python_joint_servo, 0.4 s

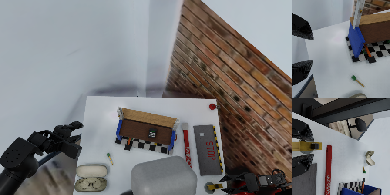R joints 40 -65 0 -75 -33 -55 81, 127 -356 80, -10 86 -50, 99 12 1, 31. L joints -95 113 -104 -134 -6 -4 -51, 350 350 225, 40 -29 -87, -80 35 -49, 47. Camera 75 47 1248, 41 -1 -91, 1 -100 2
right.servo_j([0.698, -1.130, 0.003, -1.309, -0.579, -0.962, 1.409])
right.gripper.move(0.031)
left.servo_j([-1.654, 1.966, -1.814, -2.331, -0.097, -0.062, -0.890])
left.gripper.move(0.047)

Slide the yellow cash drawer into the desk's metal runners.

right.servo_j([0.696, -1.113, 0.014, -1.335, -0.535, -0.943, 1.374])
right.gripper.move(0.032)
left.gripper.move(0.048)
